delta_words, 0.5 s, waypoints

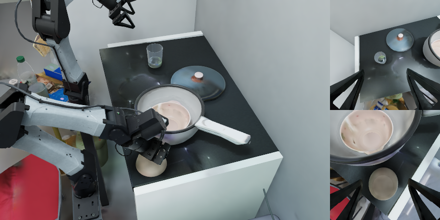R -34 764 604, 34 82 47, 81 0 -58, 98. L -130 585 1113, 70 71 12, 7 10 -99, 94. Camera 852, 0 70 71, 100 -1 0

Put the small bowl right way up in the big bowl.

R left 5 down 45 near 1 tipleft 1 open 1 L down 1 away 1 tipaway 0 open 1
